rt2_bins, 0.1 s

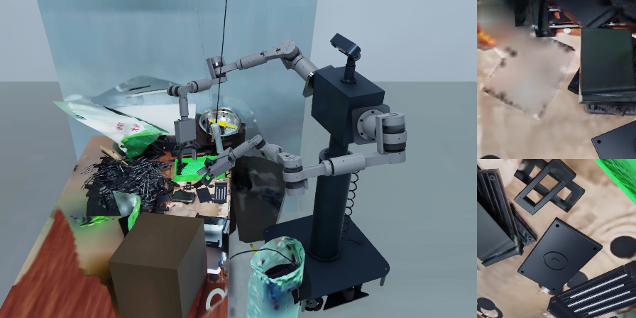R 597 -235 116, 7 31 -95, -87 -44 -21, 78. L 607 -34 157, 69 -32 -65, -42 -91 -1, 79. Camera 946 1414 1274, -28 -78 -56, -94 34 0

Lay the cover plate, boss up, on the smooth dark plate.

0 127 130 126 128 122 145 0 128 128 128 128 128 128 0
